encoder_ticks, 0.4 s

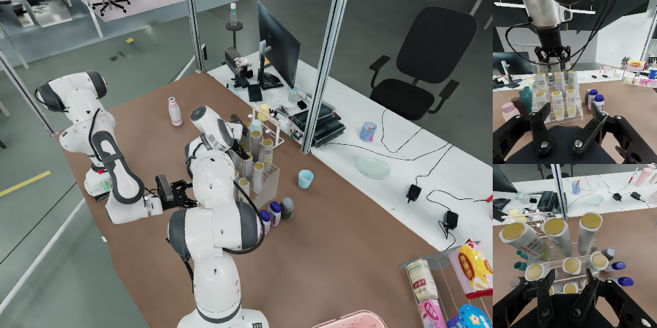R joints 54 16 0 -97 -33 125 78, 486 -8 333, 52 -7 -85, -12 -99 1, 70. L joints -76 13 -16 -127 92 104 -138, 233 -41 291, 95 -21 -22, -21 -98 0, 88. Camera -54 -692 1262, 42 51 -76, 78 -63 0
2667,2232,2046,945,1670,3468,2939,70,1186,2196,1871,599,3097,3234,481,88

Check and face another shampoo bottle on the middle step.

2650,2262,2043,935,1670,3510,2941,70,1186,2196,1871,599,3097,3234,481,88
